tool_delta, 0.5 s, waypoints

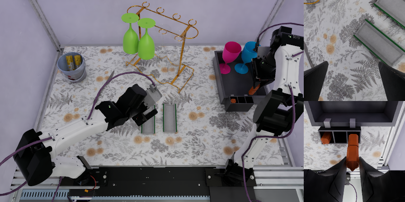R 438 749 513, 0 98 18, 100 0 0, 20. L -66 801 441, 34 69 64, 59 38 -72, 90. Camera 945, -1 86 50, 100 1 0

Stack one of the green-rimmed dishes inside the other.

R487501507501494501489 L507518528512492447501
